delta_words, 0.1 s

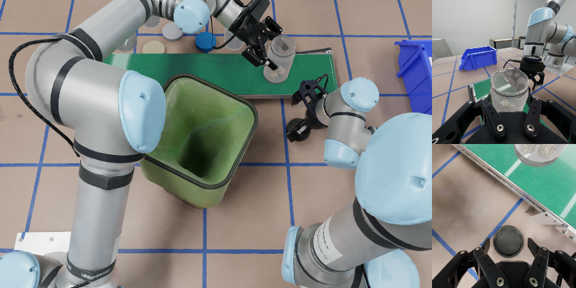R 278 909 428, -16 97 19, 76 0 65, 87. L 204 770 579, 78 45 -43, -49 0 -87, 75. Camera 926, 2 93 38, 100 -3 0

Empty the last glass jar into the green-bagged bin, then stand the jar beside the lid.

R up 18 tipaway 0 open 1 L close 41
